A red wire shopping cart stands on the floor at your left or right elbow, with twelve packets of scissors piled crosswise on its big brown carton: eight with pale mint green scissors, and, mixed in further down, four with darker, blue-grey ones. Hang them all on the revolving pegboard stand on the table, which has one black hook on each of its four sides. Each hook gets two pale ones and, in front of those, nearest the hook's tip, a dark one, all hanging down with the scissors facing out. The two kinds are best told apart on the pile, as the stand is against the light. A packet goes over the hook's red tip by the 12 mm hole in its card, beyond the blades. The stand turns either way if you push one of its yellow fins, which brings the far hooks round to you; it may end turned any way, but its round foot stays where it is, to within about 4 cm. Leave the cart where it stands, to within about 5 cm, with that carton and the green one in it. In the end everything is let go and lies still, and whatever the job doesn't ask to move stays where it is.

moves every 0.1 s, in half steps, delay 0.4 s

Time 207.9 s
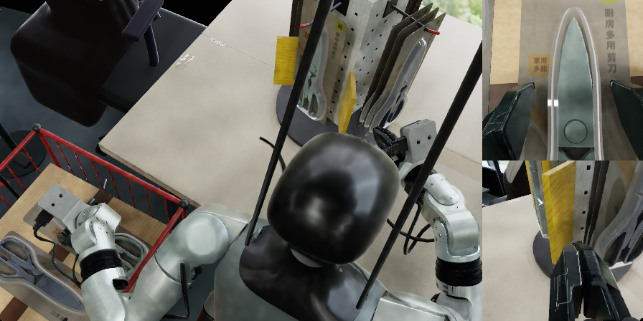C559 R556674370459518589591501542000e581685293 L416724348445577533551500586058e456679292

L500500500500500500500
L500500500
hold
hold
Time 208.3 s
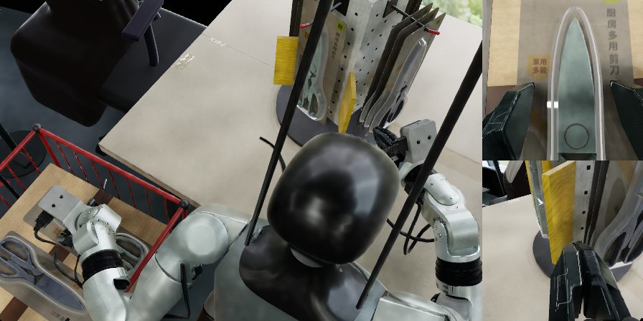C559 R556674370459518589591501542000e581685293 L415725348444576533551500586058e456679292

L501502502500500500460
L504502502500500500460
L504500502500502500460
L503502501500500500464
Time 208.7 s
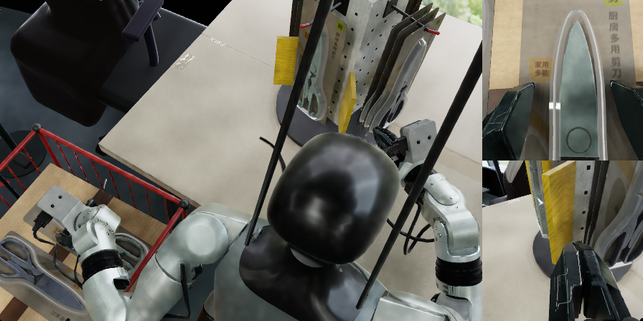C559 R556674370459518589591501542000e581685293 L414725348444576533551500586058e456679293

L503502501500500500464
L503502501500500500464
L503478501
L503454501
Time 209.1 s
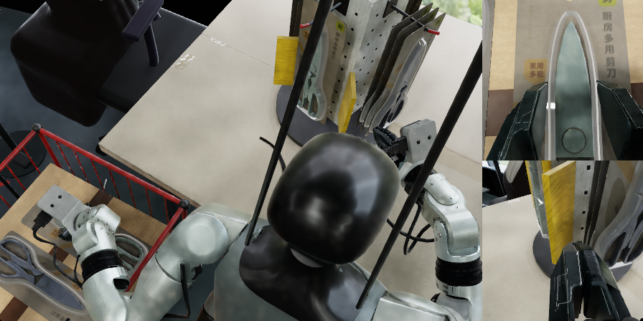C559 R556674370459518589591501542000e581685293 L414725348444576533550500586037e456679293

L501456502
L495468508
L496488505
L495490503
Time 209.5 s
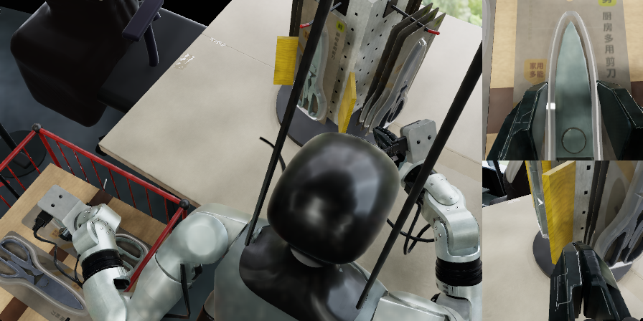C559 R556674370459518589591501542000e581685293 L415723347444577532550501586037e456679292

L495490503
L495490503
L497494502
L497496502
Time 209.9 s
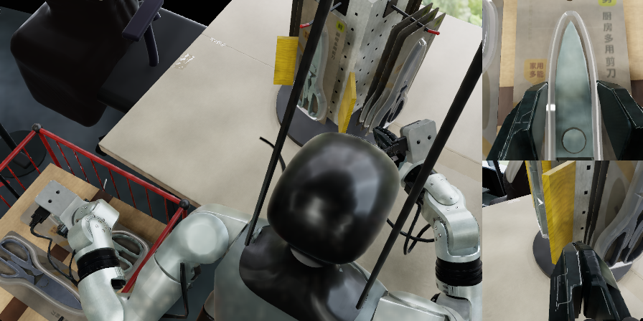C559 R556674370459518589591501542000e581685293 L415720348444577533551500586037e455678292

hold
hold
hold
hold
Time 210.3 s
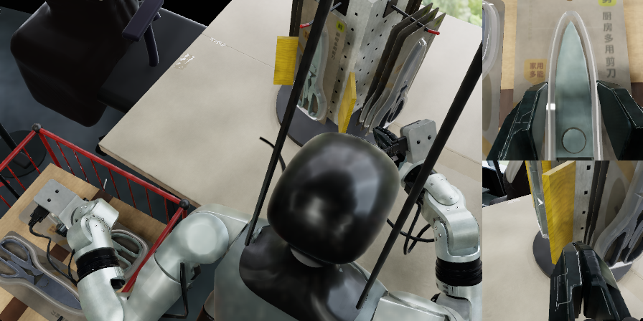C559 R556674370459518589591501542000e581685293 L415720348444576533551500586037e455677292

L499476514506508506490
L499452529512514512490
L505414551523524519490
L511394564529530524490
L524374574536536528490
L537364583541540529490
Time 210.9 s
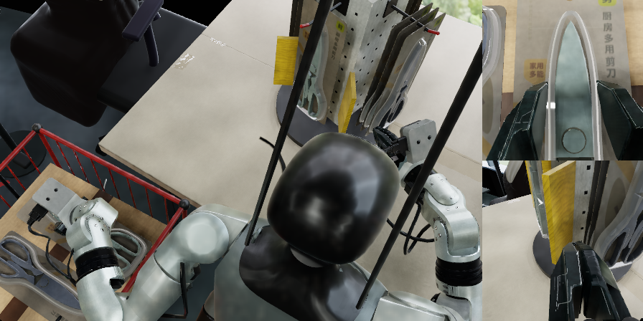C559 R556674370459518589591501542000e581685293 L414714351442572539555499584037e455676291

L551362588545542528490
L564366590547542527490
L581382591549542526490
L596392592551542525490
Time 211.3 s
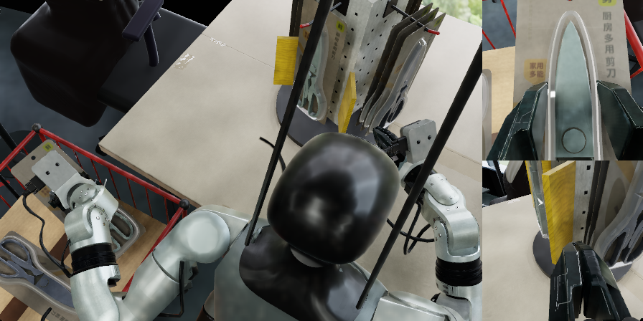C559 R556674370459518589591501542000e581685293 L417696362443555561569493572037e453673292

L612410584551544523490
L625422578550546521490
L640440564549550515490
L651446555549554512490
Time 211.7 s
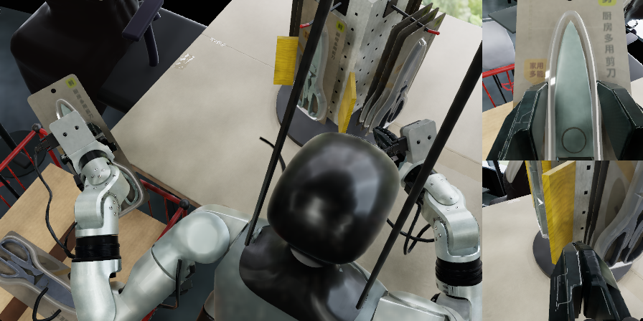C559 R556674370459518589591501542000e581685293 L430675379456525586587487548037e452675296

L662460535551556506490
L669468519550558502490e539548533
L676476496547564497490e545544520
L681478481548570494490
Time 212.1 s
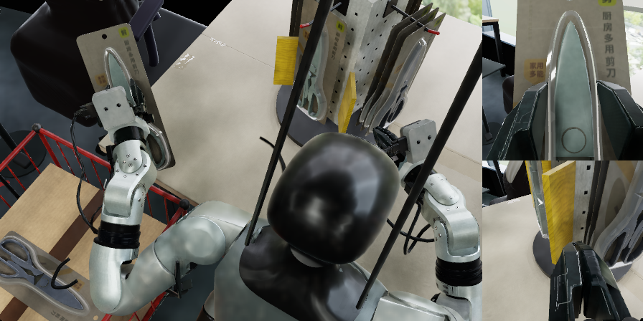C559 R556674370459518589591501542000e581685293 L456661393487490599598485512037e455684305

L677482467548570490490
L677484460549572489490
L664482458546568491490
L649482460541564494490
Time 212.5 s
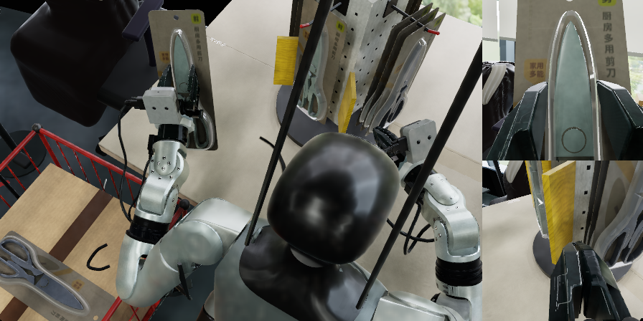C559 R556674370459518589591501542000e581685293 L481657393516466593596485477037e461691310

L618482468532552499490
L594484473526542500490
L560488482516526500490
L535490488509516499490
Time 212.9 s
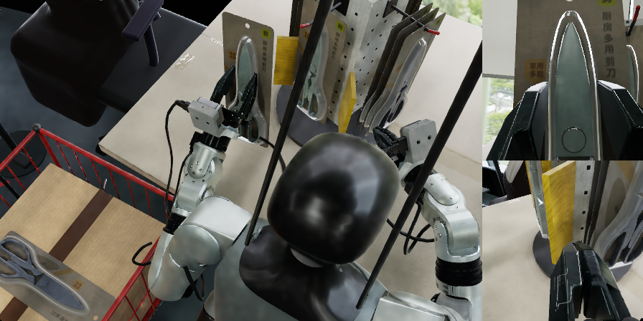C559 R556674370459518589591501542000e581685293 L510654387547441565577493437037e471697316

L520492490506510499490
L515488491505508497490
L514488492504506495490
L514486489504506495490
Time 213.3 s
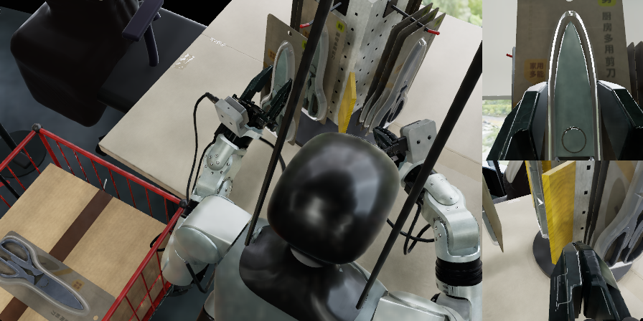C559 R556674370459518589591501542000e581685293 L518653386556437554569499428037e474698321

L511490491502504496490
L507492493
L503496498
hold
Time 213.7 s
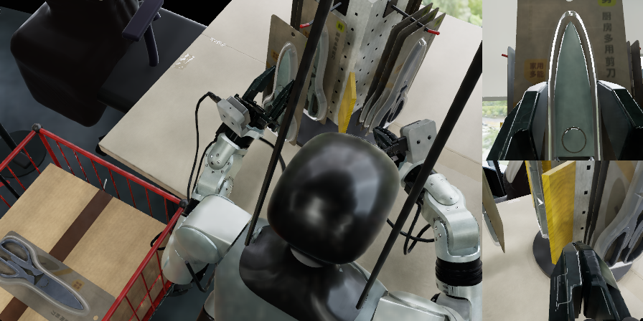C559 R556674370459518589591501542000e581685293 L519653385556436553568499427037e474699321

hold
hold
L501498506
L504496510
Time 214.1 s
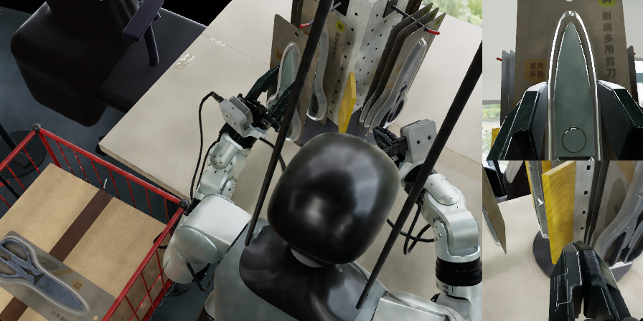C559 R556674370459518589591501542000e581685293 L520651384556435551567499426037e475699322

L503498512
L502502515
L503504517
L502504515
L505506516
